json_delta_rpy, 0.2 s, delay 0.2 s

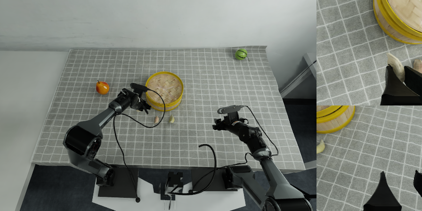R 244 -254 131, 59 17 -79, 27 -96 -1, 45. L 328 151 107, 31 -10 -94, -32 -95 0, 19. Camera -114 32 942, 47 2 -88, 3 -100 -1

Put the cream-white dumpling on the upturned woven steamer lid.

{"left": {"position": {"x": 1.9, "y": -1.1, "z": 1.0}, "rotation": {"roll": 0.0, "pitch": 0.1, "yaw": 0.1}, "grip": 0.00}}
